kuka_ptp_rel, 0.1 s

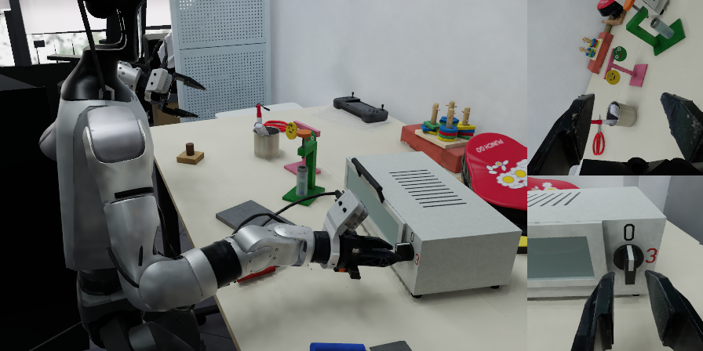R joints -12 -31 9 -10 37 15 -27, 384 -237 79, 97 -16 -18, -17 -99 -1, 26. L joints 27 33 66 -41 -10 -4 -68, 196 273 202, 88 -31 -35, -45 -37 -81, 59. Camera -17 -776 510, 30 85 -42, 94 -33 0

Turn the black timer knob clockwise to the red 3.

R: PTP_REL {A1 -0.38, A2 0.00, A3 -0.02, A4 0.52, A5 0.01, A6 -0.04, A7 0.20}
R: GRIP(25.1)
L: GRIP(60.4)
